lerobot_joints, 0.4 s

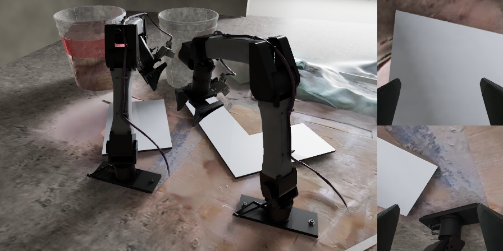R joints 52 106 94 -69 0 88, 209 94 141, 10 13 -99, -59 -79 -17, 87. L joints 18 124 118 -80 25 65, 411 322 126, 19 -38 -90, -74 -66 12, 87. Camera -530 -154 644, 78 26 -57, 32 -95 0
{"right_j1.pos": 52.1, "right_j2.pos": 105.6, "right_j3.pos": 94.3, "right_j4.pos": -68.9, "right_j5.pos": 0.1, "right_j6.pos": 88.5, "right_grip.pos": 100, "left_j1.pos": 18.3, "left_j2.pos": 124.2, "left_j3.pos": 117.8, "left_j4.pos": -80.0, "left_j5.pos": 25.2, "left_j6.pos": 64.7, "left_grip.pos": 100}

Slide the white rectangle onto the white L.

{"right_j1.pos": 55.8, "right_j2.pos": 111.8, "right_j3.pos": 95.8, "right_j4.pos": -62.8, "right_j5.pos": -3.5, "right_j6.pos": 98.9, "right_grip.pos": 100, "left_j1.pos": 19.0, "left_j2.pos": 131.8, "left_j3.pos": 125.2, "left_j4.pos": -82.7, "left_j5.pos": 27.9, "left_j6.pos": 73.8, "left_grip.pos": 100}
